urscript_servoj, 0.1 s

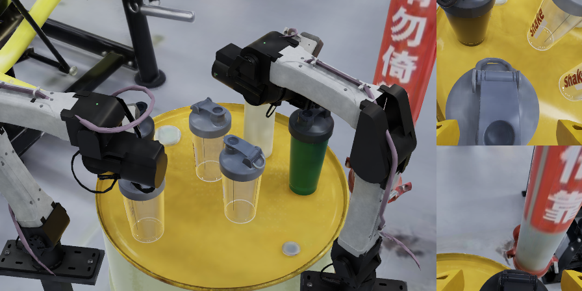R joints 54 89 90 -89 67 84, 279 -187 306, 75 -53 -40, -55 -83 7, 59. L joints -100 70 70 -92 -44 -110, 84 124 235, 69 -10 -72, 8 -97 21, 59. Camera -702 -127 1043, 72 9 -69, 12 -99 0
servoj([0.9379, 1.5496, 1.5628, -1.5575, 1.1625, 1.4650]) # right
rq_move(94) # right
servoj([-1.7503, 1.2147, 1.2167, -1.6076, -0.7637, -1.9228]) # left
rq_move(94) # left

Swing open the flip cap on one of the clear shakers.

rq_move(92) # right
servoj([-1.6998, 1.2890, 1.1800, -1.6074, -0.7897, -1.8787]) # left
rq_move(92) # left
